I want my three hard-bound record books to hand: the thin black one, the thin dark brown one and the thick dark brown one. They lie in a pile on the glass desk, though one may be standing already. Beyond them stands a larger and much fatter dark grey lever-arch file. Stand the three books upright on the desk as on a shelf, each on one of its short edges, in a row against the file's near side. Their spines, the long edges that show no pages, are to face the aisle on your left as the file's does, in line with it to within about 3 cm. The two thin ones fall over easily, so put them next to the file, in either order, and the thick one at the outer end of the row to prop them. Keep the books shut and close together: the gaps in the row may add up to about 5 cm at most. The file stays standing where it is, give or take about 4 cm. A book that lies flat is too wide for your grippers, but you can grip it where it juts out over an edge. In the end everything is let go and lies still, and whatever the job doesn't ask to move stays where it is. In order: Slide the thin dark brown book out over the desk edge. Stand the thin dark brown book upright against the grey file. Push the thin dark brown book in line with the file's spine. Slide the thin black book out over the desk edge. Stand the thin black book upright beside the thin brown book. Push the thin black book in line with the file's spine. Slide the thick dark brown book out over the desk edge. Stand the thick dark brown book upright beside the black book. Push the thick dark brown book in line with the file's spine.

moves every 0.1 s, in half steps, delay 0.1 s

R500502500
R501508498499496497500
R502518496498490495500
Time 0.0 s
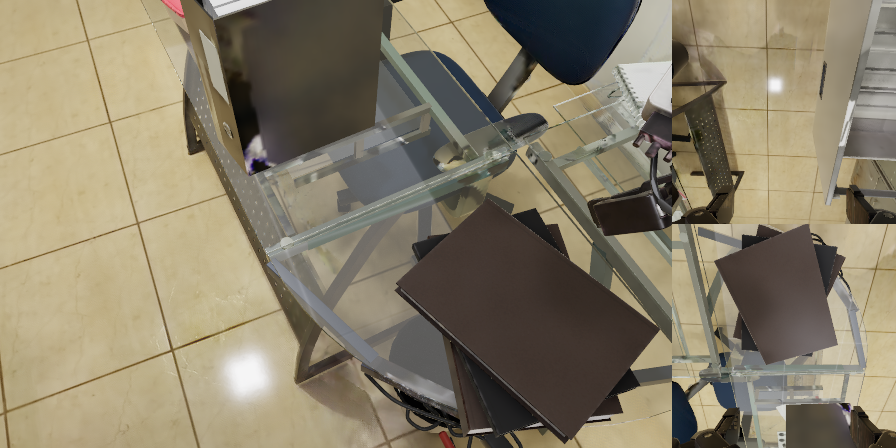C559 R568614326480587546409501459087 L401616253483588544408502460088

R503532495498482490500
R502546490497474488500
R504562486497466483500
R503574484496458480500
R503584479495450478500
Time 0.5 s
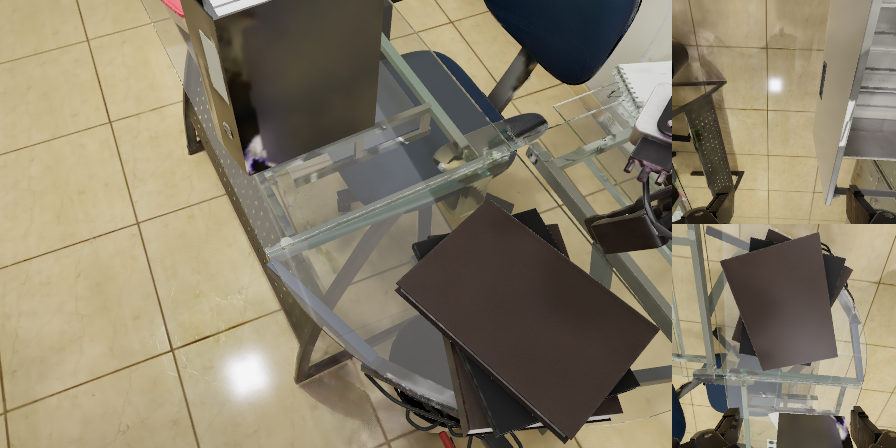C559 R568620325480588542415506448087 L401616253483588544408502460088

R503594475494444475500
R503604470492436474500
R503612464492432474500
R503618460492426474500
R503622455492422474500
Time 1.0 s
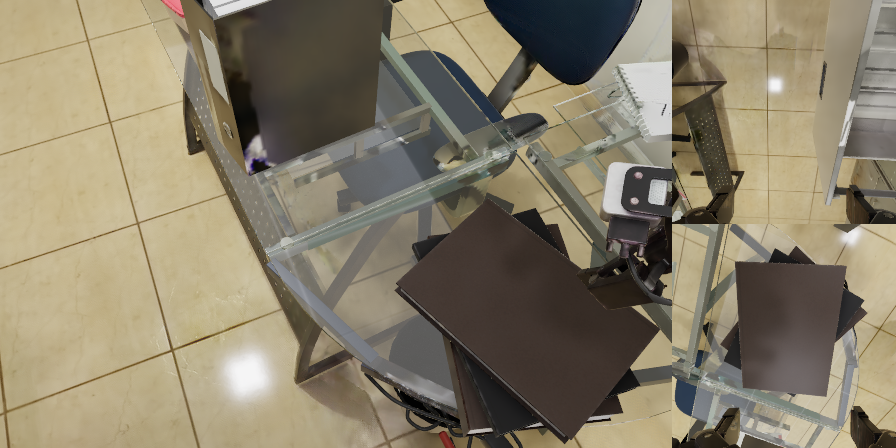C559 R568633321480592534434513426087 L401616253483588544408502460088

R501626450491418476500
R499626445490414478500
R498628442490412480500
R498628437491412482500
R497626435490410484500
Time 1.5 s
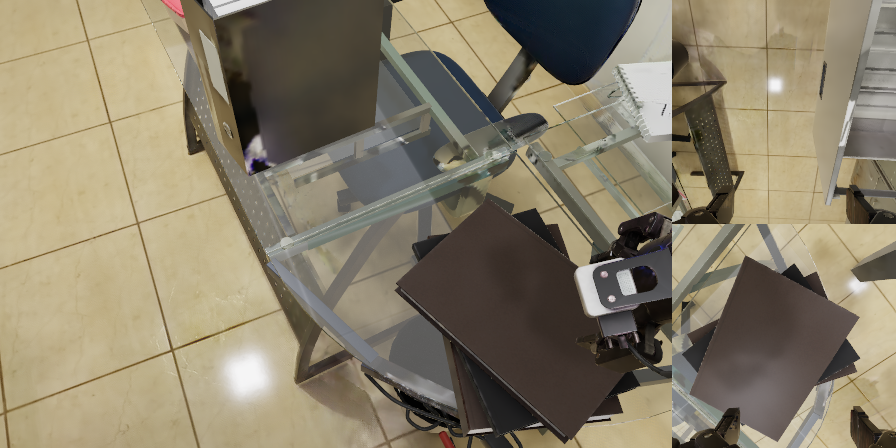C559 R568654313480596519477515404087 L401616253483588544408502460088

R496624432491412487500
R495618429490412489500
R494614427491414491500
R494606427492418494500
R495600429491422496500
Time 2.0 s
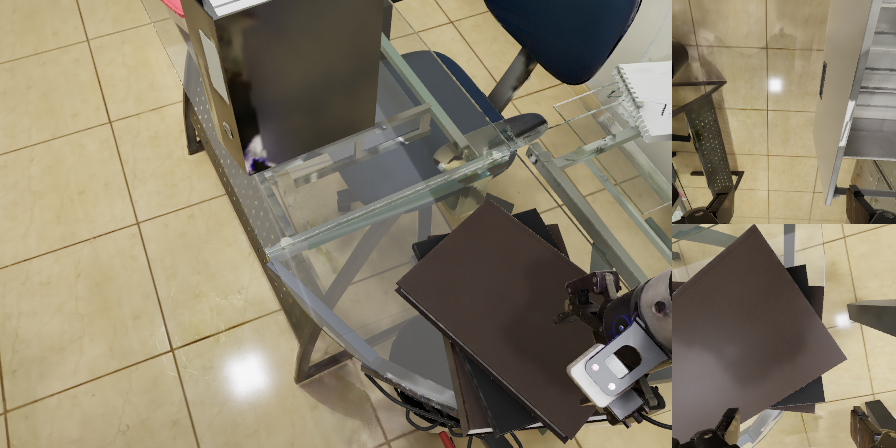C559 R568672302481598505523510403087 L401616253483588544408502460088

R494592431492426498500
R495582436491432500500
R495574440493438501500
R496564447495446502500
R496554456495454502500
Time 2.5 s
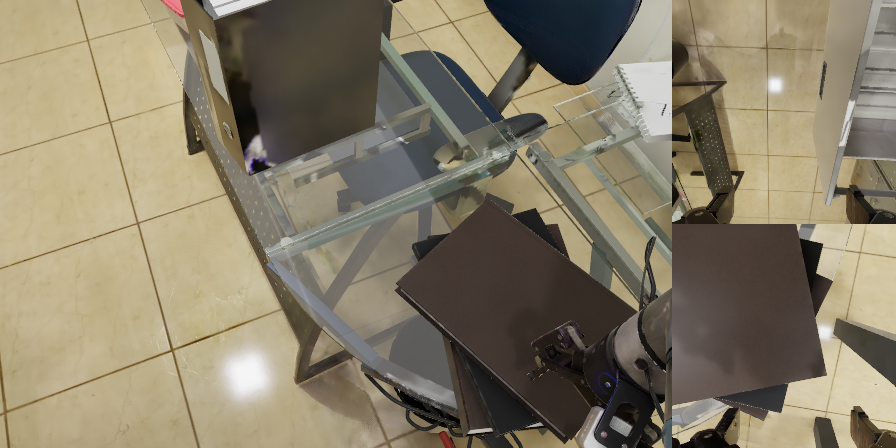C559 R567685293481598494556506417087 L401616253483588544408502460088

R496542465497464503500
R497530474497474501500
R499518484497484501500
R500510491498490499500
R501506494
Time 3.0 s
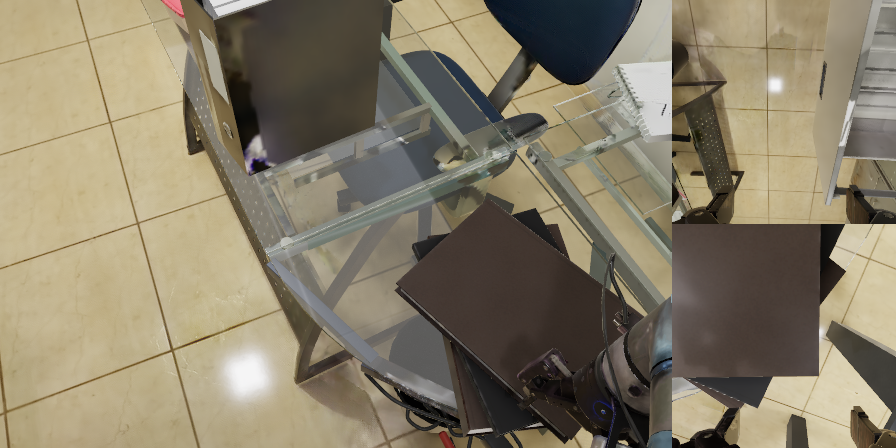C559 R566690288481598490568505427087 L401616253483588544408502460088

R500504496
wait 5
L502498505
L509492524500504500500
L518482552498510499500
L532468588496516498500
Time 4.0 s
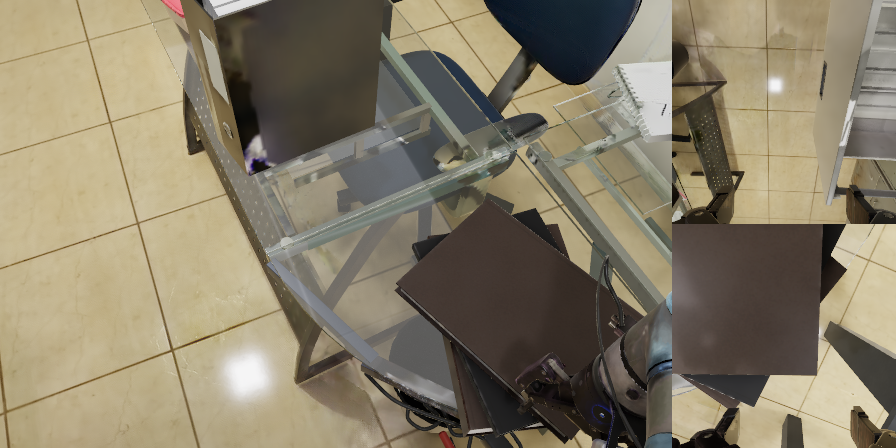C559 R566690288482598489569504428087 L401615255483588544408502461088

L549458627496524498500
L571452665495532497500
L593452704495538497500
L619458738493544497500
L599470691495536497500
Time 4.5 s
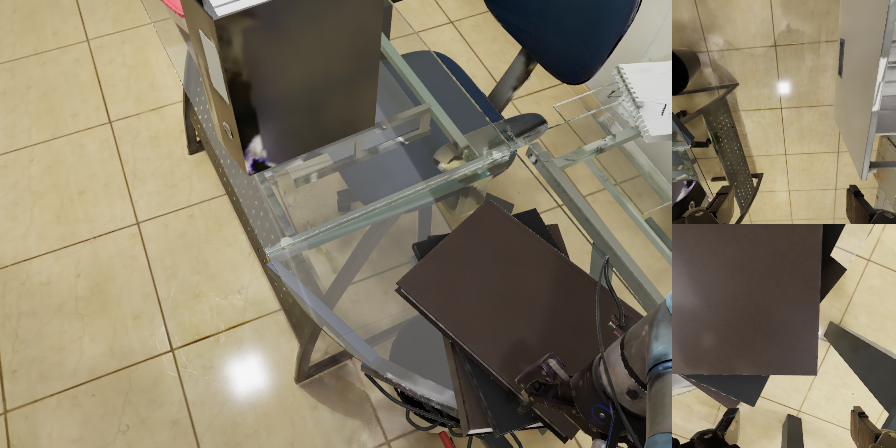C559 R566690288482598489569504428087 L411609278491590543403502475088

L620480712495540497500
L648492732495544497500
L624498688495536497500
L658512716495542497500
L622514660496530498500
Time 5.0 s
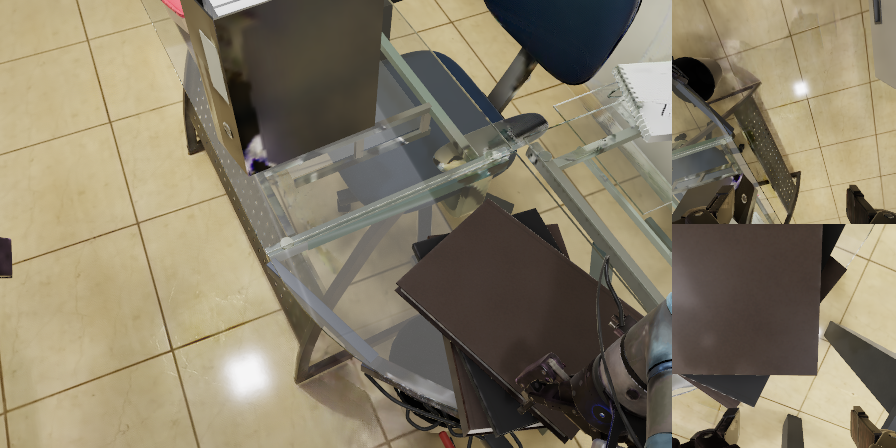C559 R566690288482598489569504428087 L429607309501591541400503495088

L662532692495538497500
L705556719493544497500
L674550680495538497500
L716576699495544497500
L664562645496532498500
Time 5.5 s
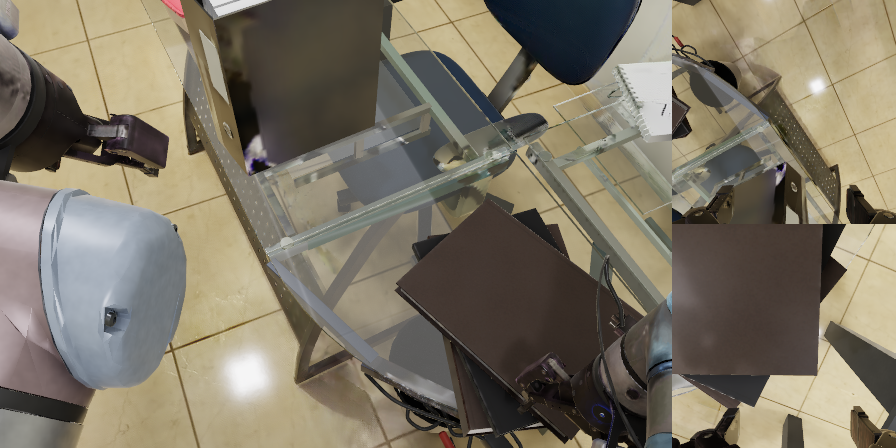C559 R566690288482598489569505428087 L455613339510592537401505515088

L709590663495540497500
L662572621496530498500
L712604638495538497500
L664584603496528498500
L715618617495536497500
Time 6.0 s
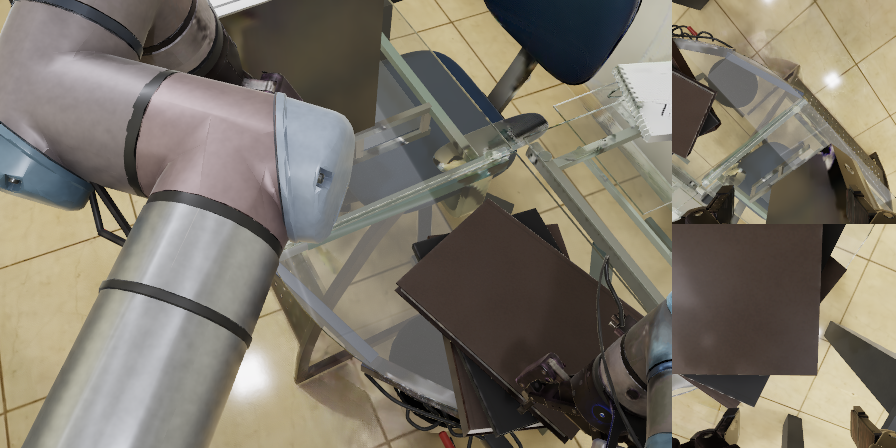C559 R566690288482598489569505428087 L483625360517593532406506533088

L665594586496528498500
L714628595495536497500
L665602568496528498500
L707636572496534498500
L738666566495538497500
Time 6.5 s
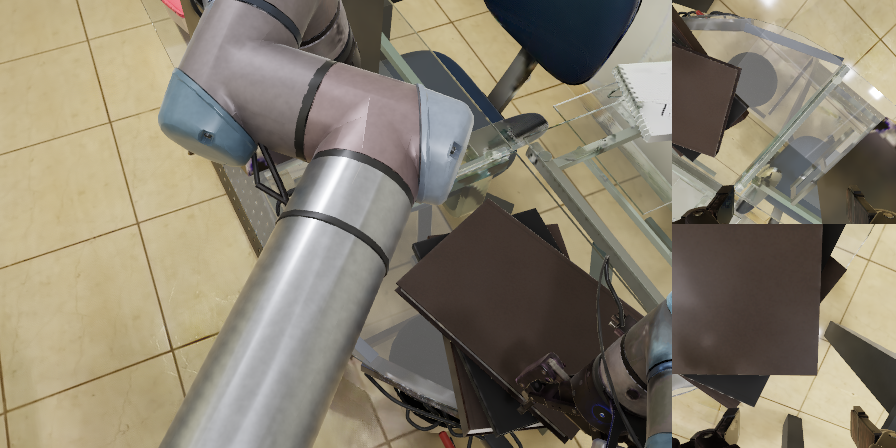C559 R566690288482598489569505428087 L511642373523594527412508548088

L697638550496532498500
L717660541495536497500
L719670527495536497500
L673638516496528498500
L677646507496530498500
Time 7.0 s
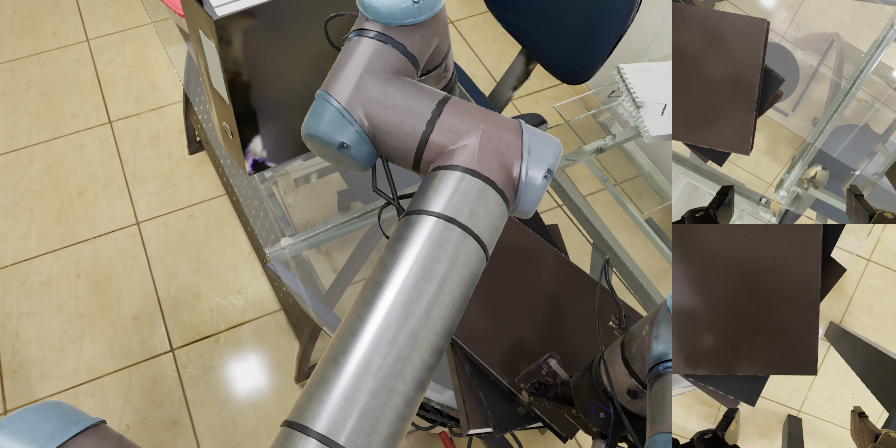C559 R566690288482598489569505428087 L543665381528594519423510563088

L669644497496528498500
L661642491496526498500
L641626486496524498500
L605598487498518499500
L569566490498512499500
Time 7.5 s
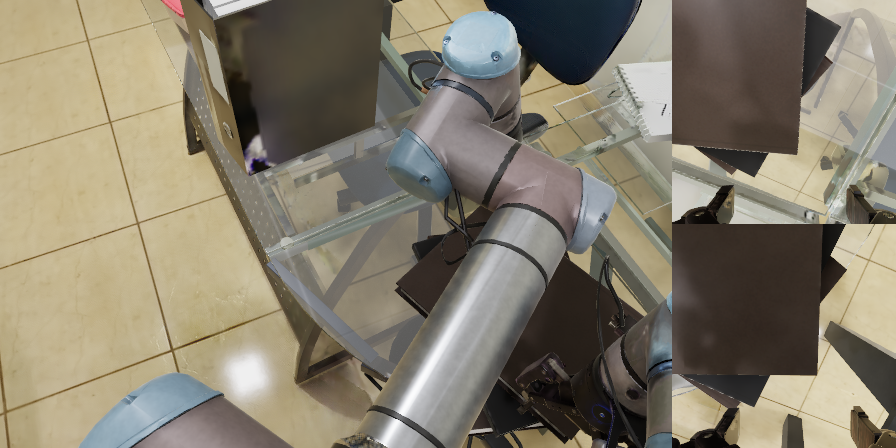C559 R566690288482598489569505428087 L566685380531594514432512572088

L541538493501508498500
L521520497
L512510499
L507508499
L503506497
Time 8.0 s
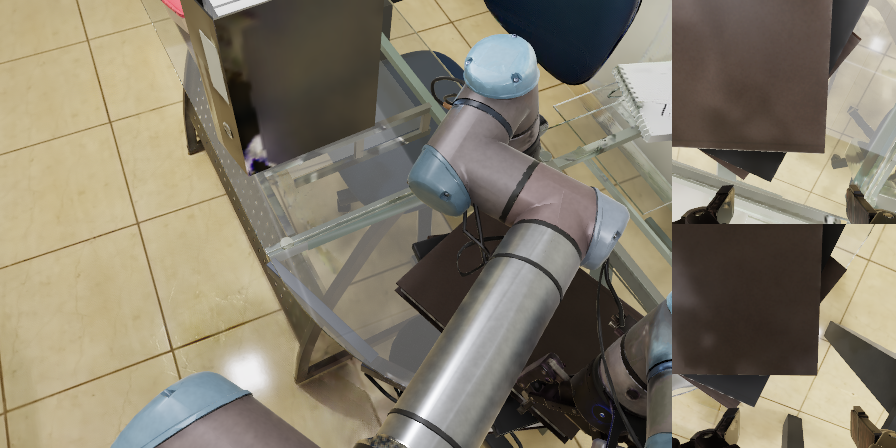C559 R566690288482598489569505428087 L571689379532594513434512574088

L503506499
L501504498
hold
hold
hold
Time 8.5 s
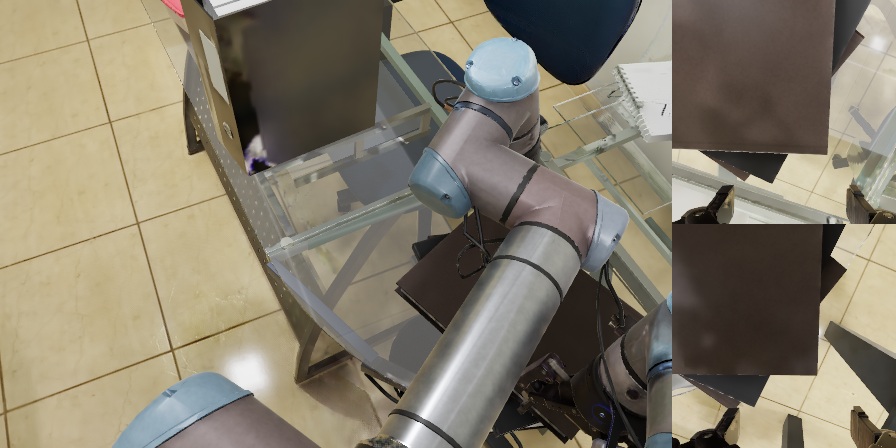C559 R566690288482598489569505428087 L571690379533594513434512574088

hold
hold
hold
R499510502499500502460 L499506502500500500460
R500520504499500502460 L497516503500500500460
R499532506499500502460 L497528503500500500460
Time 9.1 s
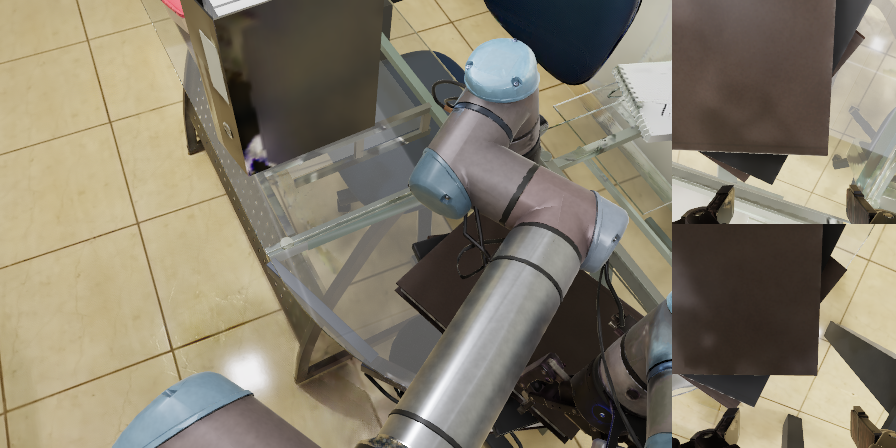C559 R566691288482598489569505428087 L571690379532594513434512574088

R497540505 L495540502
R497544505500500500460 L494548504499500502460
R497546505500500500460 L492550503500500500460
R499536506500502500460 L491540500500500500460
R505524509500502500460 L488528497500500500460
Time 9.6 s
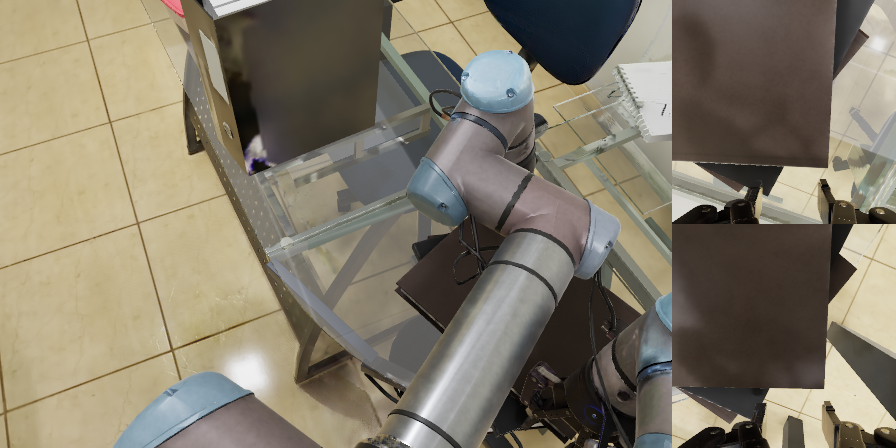C559 R566696289482598489569505428046 L571695379532594513435512575043

R508514510500502500460 L488518492500500500462
R510508511500500500466 L486506491500500500476
R520504509503492499482 L477496492499492502490
R530504507503484497492 L468496494497482505492
R539502507504476495493 L458496496497474507500
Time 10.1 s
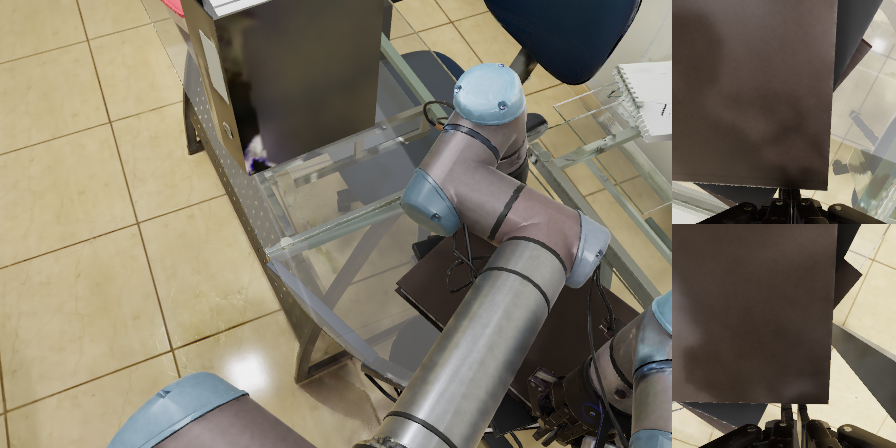C559 R568698290482598489569505428005 L569699378532594513434512574001

R542502504505474494500 L454498499496472509500
R546502506505472494500 L451498497495470511500
R547502508506470492500 L450500494495468511500
R549502509506470492500 L448500493493468510500
R547502508506470492500 L451500492493468510500
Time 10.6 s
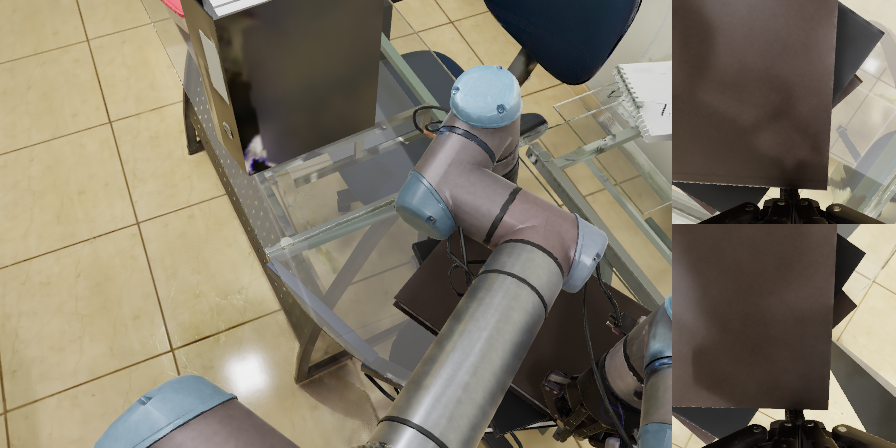C559 R574699291486598490579505438000 L563699377526596515424511564000

R546502510505470494500 L451500491493468510500
R547502513505470494500 L450500488493468510500
R546502515507468494500 L451500486490468511500
R544500514507470494500 L451498486491468509500
R545500517507470494500 L452500484490468511500
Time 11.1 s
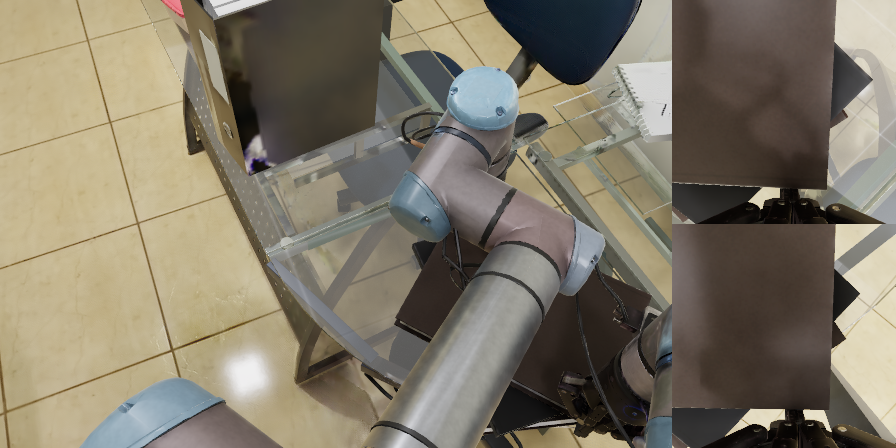C559 R581699293492599491588503453000 L555699375517597514413508548000

R544502518506470496500 L453498483490468511500
R545502521504470495500 L452498480490468511500
R542502519504470495500 L455498479490470508500
R543500522506470496500 L455500477490468508500
R542500524506470496500 L456500475490468508500
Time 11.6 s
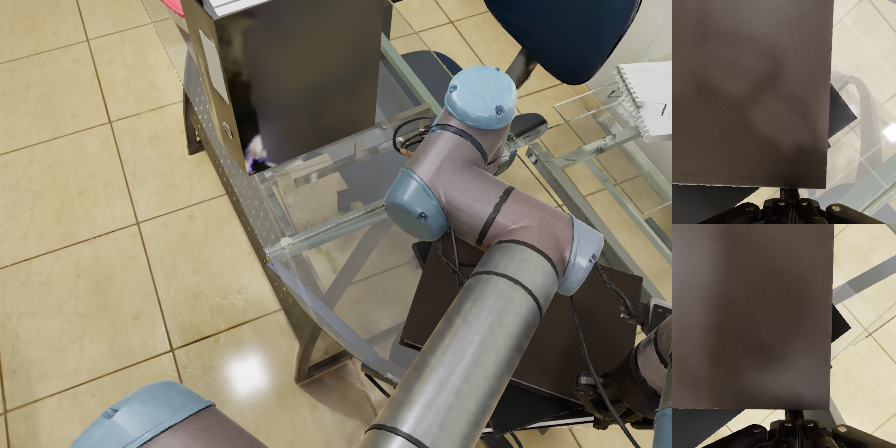C559 R588699296495600493595502468000 L548699373510599512406506533000

R543500526506468496500 L456500475488468508500
R541500526506470496500 L459500474490470508500
R539500529506470496500 L460498473488470508500
R538500531508470497500 L459498470488468508500
R538500533508470497500 L459498470488468508500
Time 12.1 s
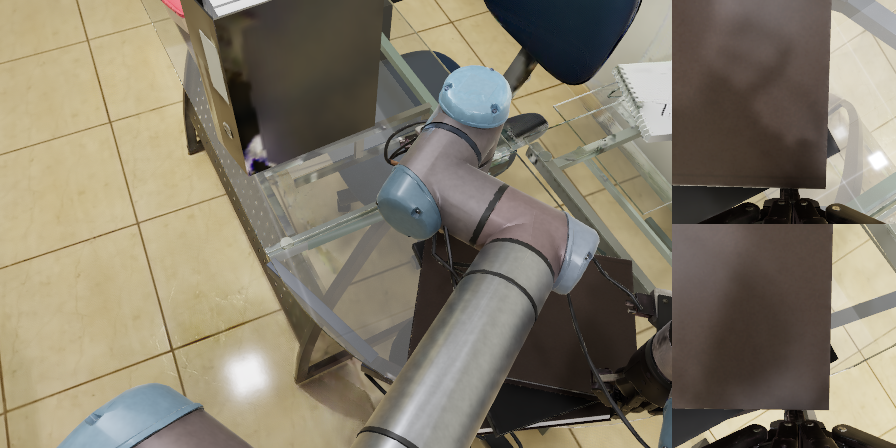C559 R594699300498600496599502484000 L542700369504600507402503517000

R536500532508470497500 L462498469488468508500
R535500534506470496500 L462500467489468506500
R535500534505470498500 L465500466491468505500
R534500536505470498500 L465498466492470503500
R532500535503470499500 L468498465495470502500
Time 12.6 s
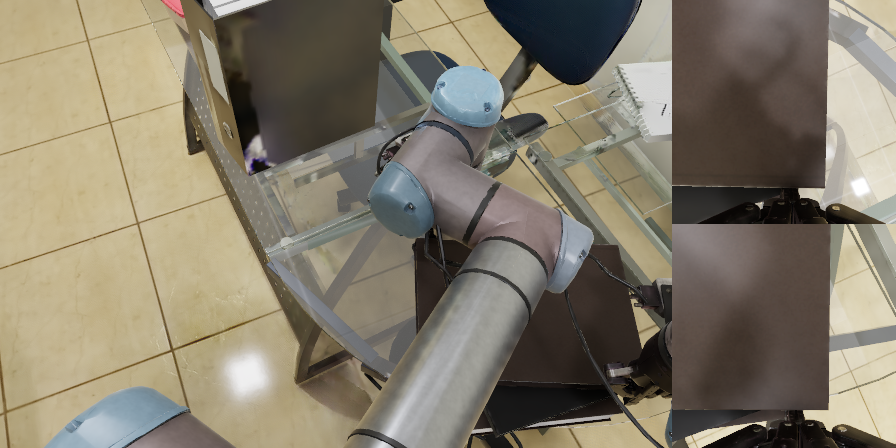C559 R599699304500600499600500500000 L537700364501600501400501501000

R528498535503472499500 L471498467496472500500
R524498533503474499500 L474498470497474501500
R521498530502476501500 L478496472500476500500
R520500529502478501500 L480496473500478500500
R517500525500480500500 L482496476500480500500
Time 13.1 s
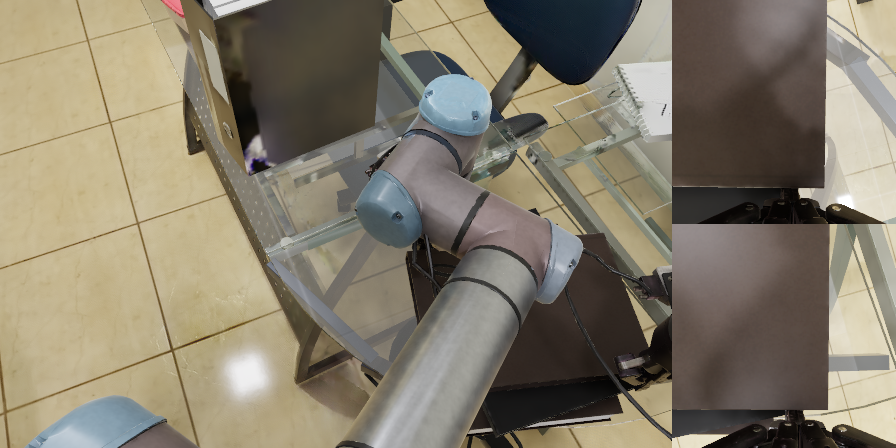C559 R603699309500600500599500514000 L533700359500600500401500487000

R516500523500482500500 L483496479500482500500
R513500519500486500500 L486498483500484500500
R511500518500488500500 L488498483500486500500
R509498518500488500500 L490498484500488500500
R509498518500490500500 L492498485500488500500
